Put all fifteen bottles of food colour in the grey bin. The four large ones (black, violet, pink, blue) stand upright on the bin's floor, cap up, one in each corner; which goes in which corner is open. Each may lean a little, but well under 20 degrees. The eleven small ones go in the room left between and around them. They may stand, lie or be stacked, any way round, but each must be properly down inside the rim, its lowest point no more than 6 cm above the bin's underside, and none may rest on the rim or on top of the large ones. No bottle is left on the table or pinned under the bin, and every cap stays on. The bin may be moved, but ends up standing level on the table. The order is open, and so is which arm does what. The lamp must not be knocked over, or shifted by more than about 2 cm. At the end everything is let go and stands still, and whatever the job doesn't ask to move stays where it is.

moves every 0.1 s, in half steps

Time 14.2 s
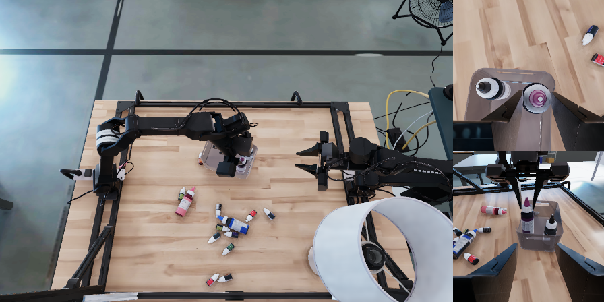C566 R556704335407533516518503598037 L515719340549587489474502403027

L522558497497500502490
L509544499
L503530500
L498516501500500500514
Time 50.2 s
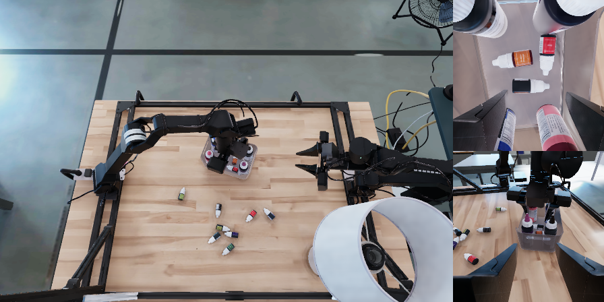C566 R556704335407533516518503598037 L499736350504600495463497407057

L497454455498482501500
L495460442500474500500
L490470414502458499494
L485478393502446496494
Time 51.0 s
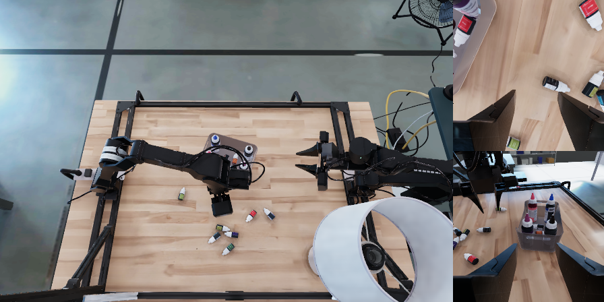C566 R556704335407533516518503598037 L495728311508600504525501403039

L483506372501444492495
L483508372501444492500
L483518384500454493500
L486524392500464493500
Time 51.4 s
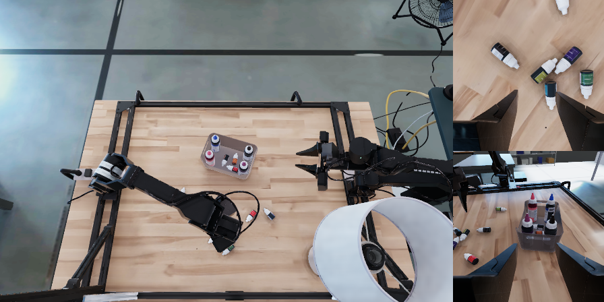C566 R556704335407533516518503598037 L491730286512599509556501417037

L493534429500482497500
L499540461500492497500
L502526489
L500510497
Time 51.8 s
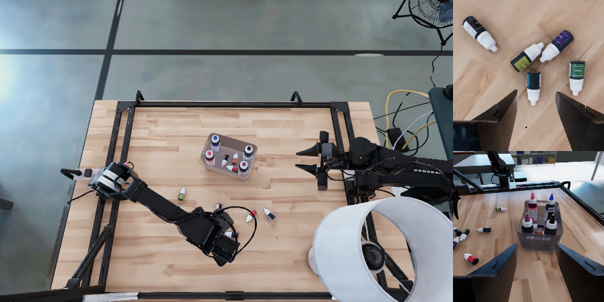C566 R556704335407533516518503598037 L491736279514599511561500421037

hold
hold
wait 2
L503516500
L504532499
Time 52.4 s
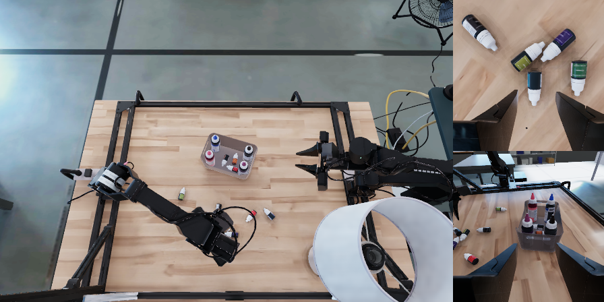C566 R556704335407533516518503598037 L491738279514599511561500421037

L504546499
L504554502501502502500
L504544502
L503532500
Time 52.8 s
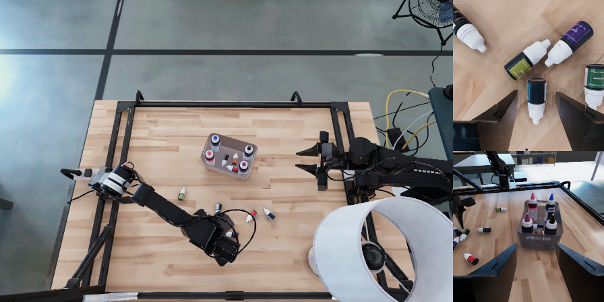C566 R556704335407533516518503598037 L491747280513599511561501421037

L503516500500500500471
L500508500500500500471
L500504500500500500483
L499502498500500500489
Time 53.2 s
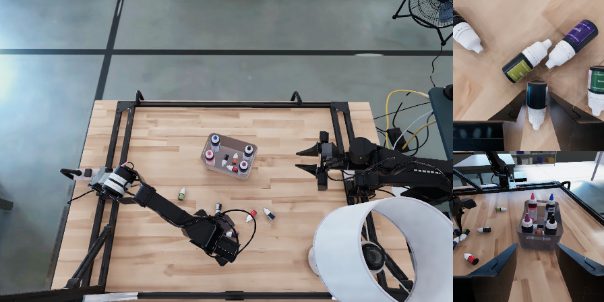C566 R556704335407533516518503598037 L492748280513599511561501421020

L498502501501500502489
L500502500500500500489
hold
hold
hold
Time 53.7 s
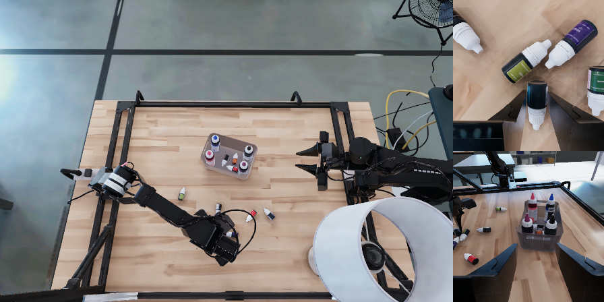C566 R556704335407533516518503598037 L492748280513599511561500421020

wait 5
L500488503
L499478506
L501466519500504500490
L504458534500506500490
L511456561500516500490
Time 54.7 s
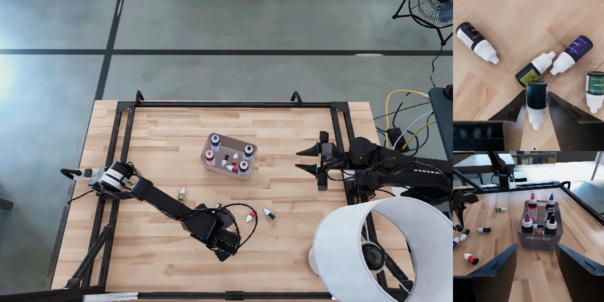C566 R556704335407533516518503598037 L492742285513599510558501419020

L516456577499522498490
L520456604499536498490
L522456620500548497490
L526460629502554496490
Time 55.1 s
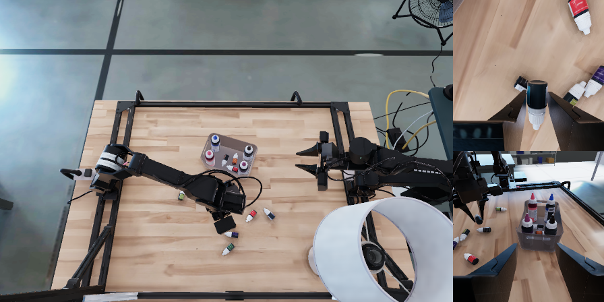C566 R556704335407533516518503598037 L496734306515599505534500406020

L526462629501554494490
L529468627501554492490
L530474628501556492490
L534494620503556490490
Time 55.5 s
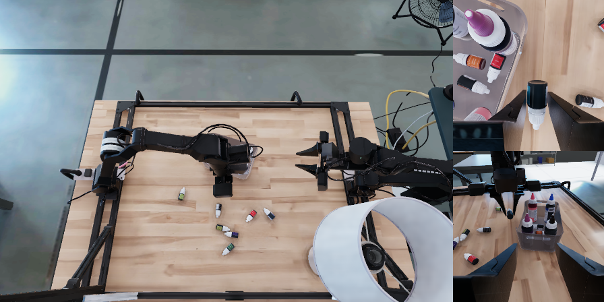C566 R556704335407533516518503598037 L502729332520598498497499400020

L537514614506558491490
L535540580506542491490
L534558554504526492490
L522554524502510496490
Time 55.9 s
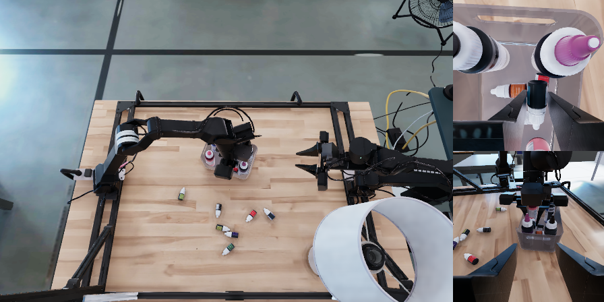C566 R556704335407533516518503598037 L508739347524597495471502404020

L511540509
L504518502500500500514
L503506500500500500507
L501498502500500500505
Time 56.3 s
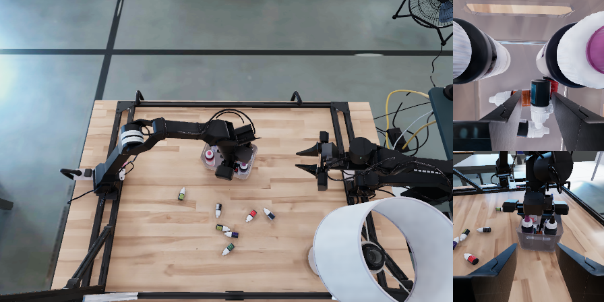C566 R556704335407533516518503598037 L509743347524597495470502405028

L500496500
hold
hold
L501496502
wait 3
L498474494
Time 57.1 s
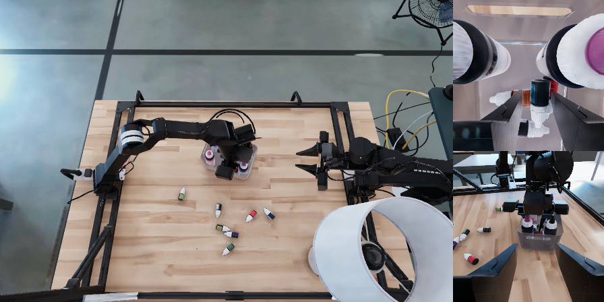C566 R556704335407533516518503598037 L509742347524597495470502405028

L496452491
L488434462498498501500
L477432437498496504500
L472450402499496506500
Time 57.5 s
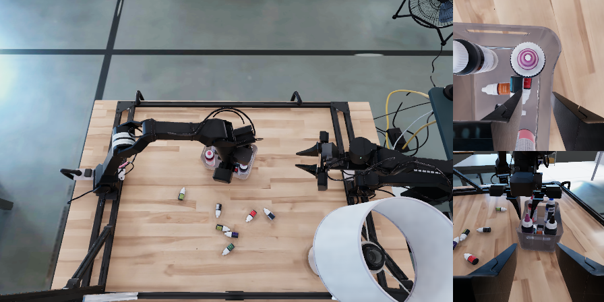C566 R556704335407533516518503598037 L506730338522597494472501404028

L468470383499494506500
L467490374499494506508
L467500374499494506508
L469508374500494507506
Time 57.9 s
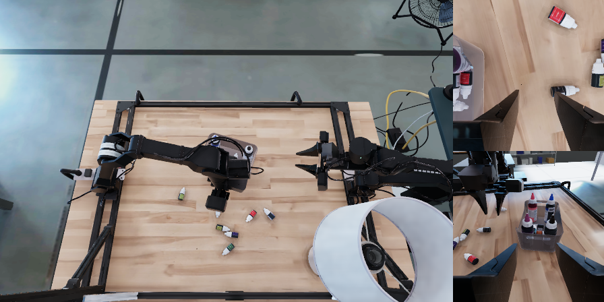C566 R556704335407533516518503598037 L500727313519598495475500403035

L472512375502494506500
L475518383501496504500
L478530393501496504500
L488540432
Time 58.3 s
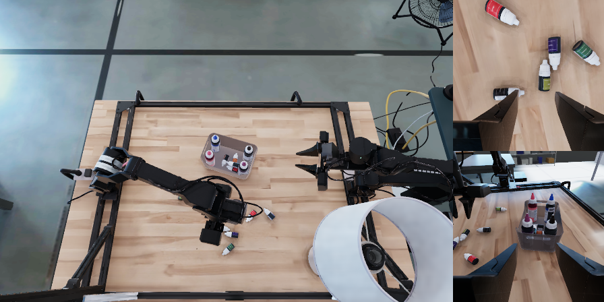C566 R556704335407533516518503598037 L495732290516599496478500402035

L495544462
L500530490
L499512498
hold
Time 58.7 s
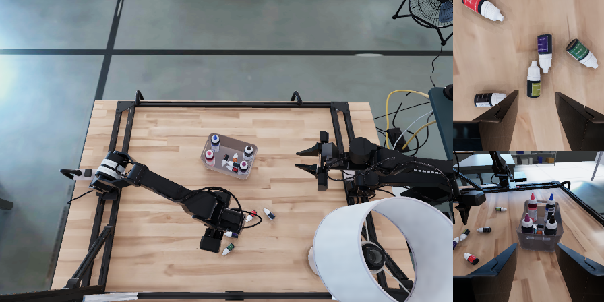C566 R556704335407533516518503598037 L495736287516599497478500402035

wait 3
L503514500
L503532498
L505548497
L506556498
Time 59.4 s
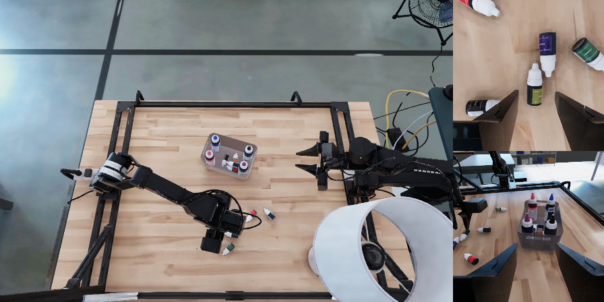C566 R556704335407533516518503598037 L496743287516599497478500402035

L504544499
L502530499
L502516499500498500472
L502510499500498500472
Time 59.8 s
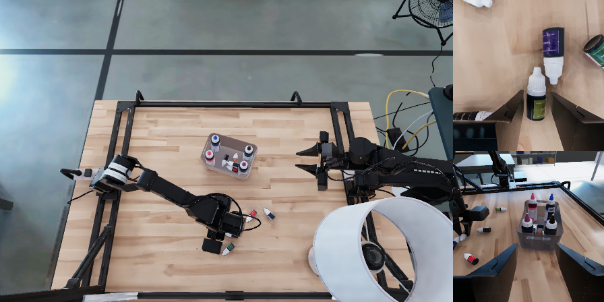C566 R556704335407533516518503598037 L496748287516599497479500402022

L502504499500500500484
L500502500500500500490
L498502501500500500490
L498502501500500500490
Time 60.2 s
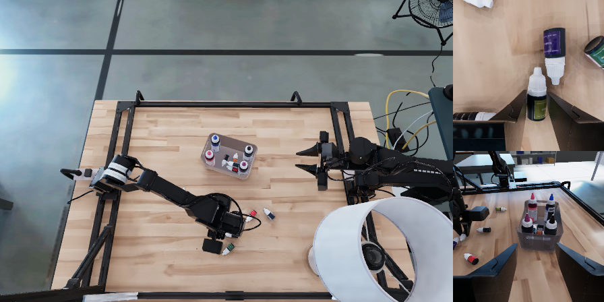C566 R556704335407533516518503598037 L496748287517599497479500402019

hold
hold
L499482508
L497464517
L500446554502502499490
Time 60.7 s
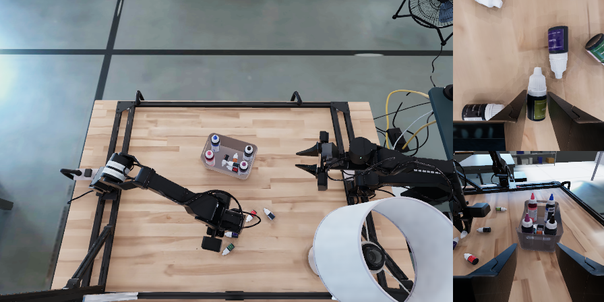C566 R556704335407533516518503598037 L496744290516599497479501402019

L500440586
L501448612503502500490
L501454622504502499490
L505458624504504499490
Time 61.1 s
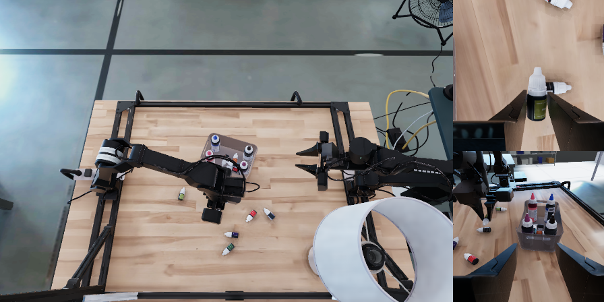C566 R556704335407533516518503598037 L496734312516599500478503403019

L507462627504504499490
L513472628504504499490
L516480629504504499490
L531502623504506499490
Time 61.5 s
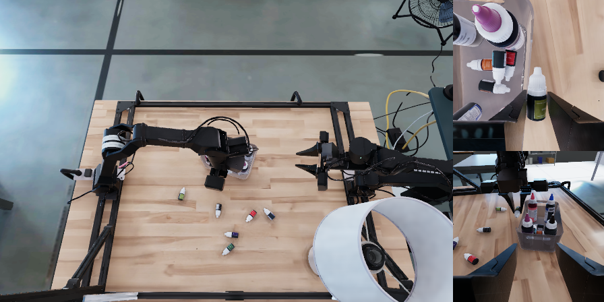C566 R556704335407533516518503598037 L499730339515599502475505403019

L545520615504508499490
L550538584502506499490
L550548556500504500490
L534542527
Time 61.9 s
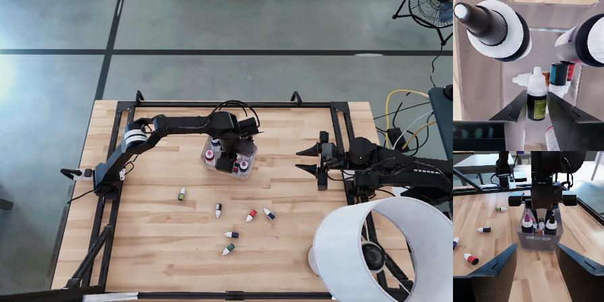C566 R556704335407533516518503598037 L507739354514599502472506404019

L517532510
L505516504500502497514
L501508502500502497508
L502500499499500498505
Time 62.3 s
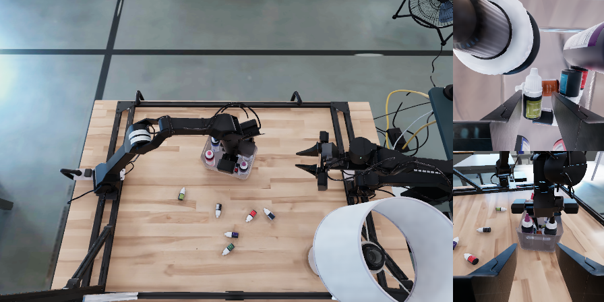C566 R556704335407533516518503598037 L508743355515599502471506404028

L503496500
L503494500
hold
hold
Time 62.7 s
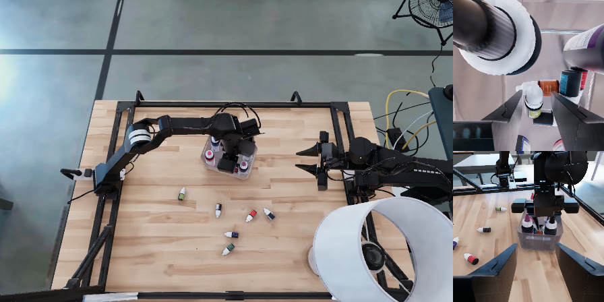C566 R556704335407533516518503598037 L509742355515599501471506404027

hold
L498478487
L494454475
L485444434497496500500
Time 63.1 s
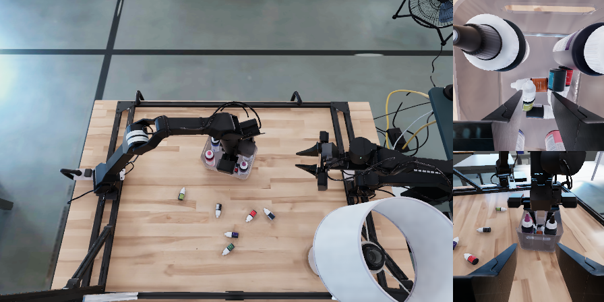C566 R556704335407533516518503598037 L508736351516599501472506404027

L478446397497492500500
L480462369496490501500
L484476361496490501500
L490490359494490499500
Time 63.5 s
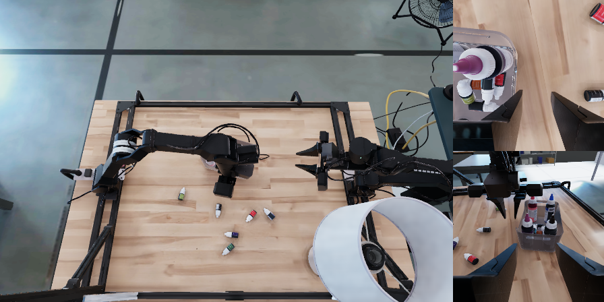C566 R556704335407533516518503598037 L505729325516599500478503403027

L492494358494490499500
L496498357496490501500
L502502358497490500500
L502512366497492500500
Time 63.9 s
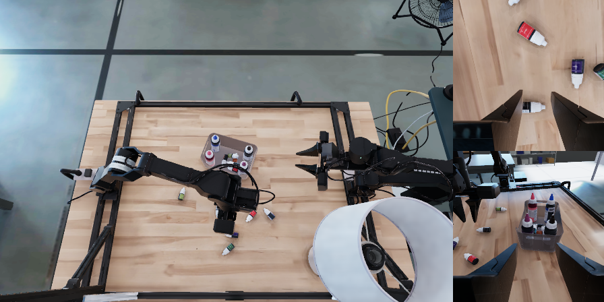C566 R556704335407533516518503598037 L505729297517599499484501401027

L504518374497492500500
L506532415
L507544451
L504530485
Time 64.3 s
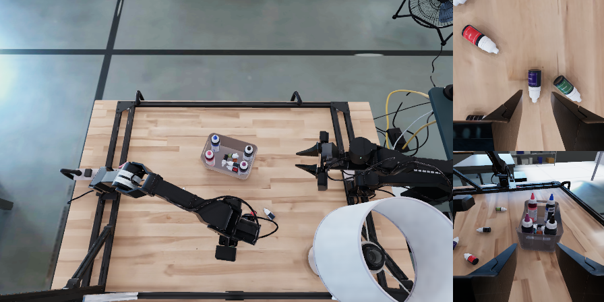C566 R556704335407533516518503598037 L506736282517599499487501401027

L502512496
hold
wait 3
L500516500
L503532500
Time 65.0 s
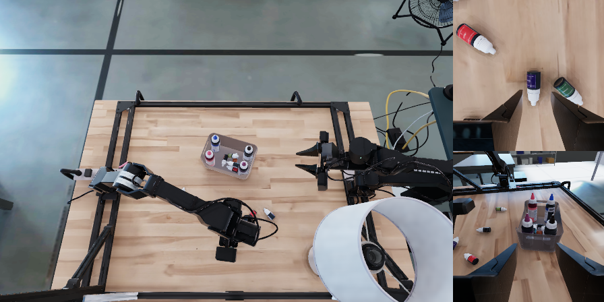C566 R556704335407533516518503598037 L506738281517599499487501401027

L506548498
L506554498
L504544499
L503530500
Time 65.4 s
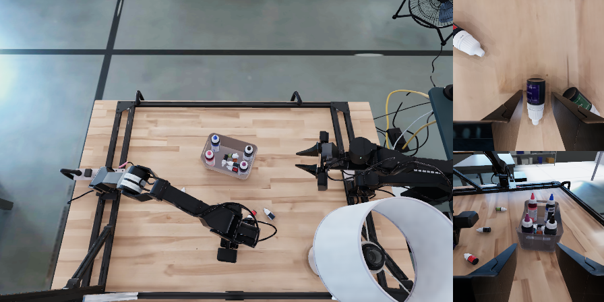C566 R556704335407533516518503598037 L507747281517599499487501401027

L503514500500498500481
L500508500500498500481
L500502500500500500489
L500502503500500500489
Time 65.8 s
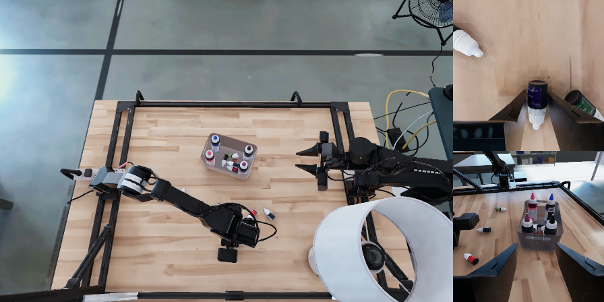C566 R556704335407533516518503598037 L507748281517599499488501401019

L500502500500500500489
hold
L499482508
L497462517
L495446558500502503490
L493440593502506506490
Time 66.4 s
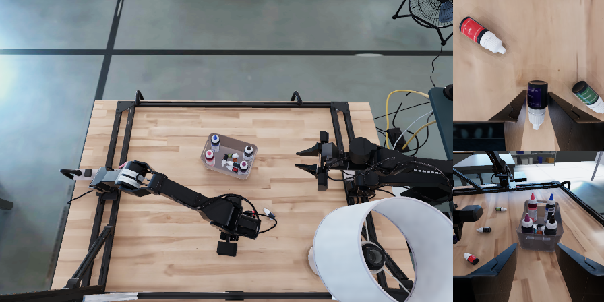C566 R556704335407533516518503598037 L506741289515599499487501401019

L490448617503508508490
L488454624503510510490
L487460627502510513490
L487462630502510513490
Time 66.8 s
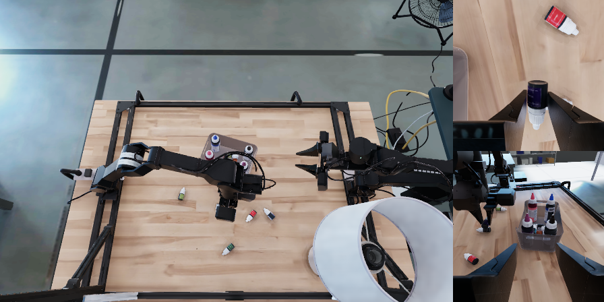C566 R556704335407533516518503598037 L504732314507600499481501402019

L487474630504510512490
L485482631504512512490
L481506632502512513490
L479522628502512513490
